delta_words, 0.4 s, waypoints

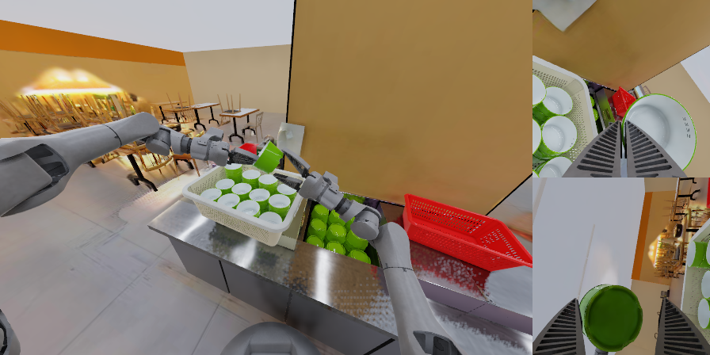R 53 266 508, -77 -31 56, -18 95 27, 119. L -32 265 533, 95 29 11, 30 -82 -49, 5. Base. Camera 729, 0 54 84, 100 0 0

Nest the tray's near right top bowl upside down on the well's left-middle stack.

R left 37 up 22 away 8 tipaway 3 ccw 5 tipleft 2 L left 46 up 8 away 22 tipnear 8 ccw 9 tipright 14 close 5 B500500500
